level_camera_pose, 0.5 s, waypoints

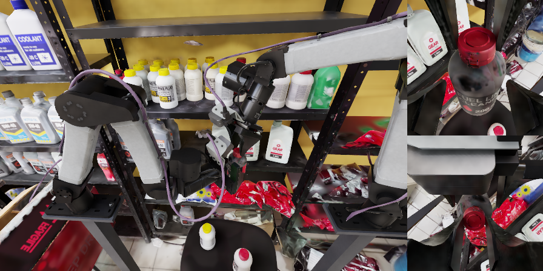R 87 360 413, -45 83 -33, -58 1 81, 28. L 81 434 412, 81 8 58, 58 1 -81, 81. Camera 375, -2 59 80, 100 4 0
R522590353455583467442501581028 L520608353581508558558501419081

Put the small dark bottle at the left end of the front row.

R522590353455583467442501581000 L520609353581508558558502419077
